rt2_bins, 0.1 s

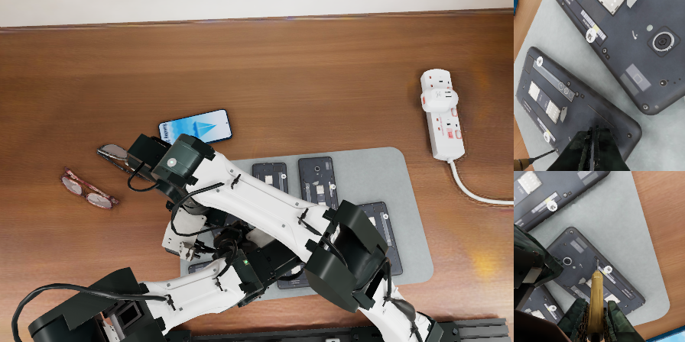R 243 113 100, -1 -2 -100, 36 93 -2, 10. L 226 55 24, 64 11 -76, -56 -61 -56, 0. Camera 35 20 886, 34 0 -94, -3 -100 -1

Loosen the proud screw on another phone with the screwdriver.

0 128 128 132 129 128 128 255 128 128 128 128 128 128 255
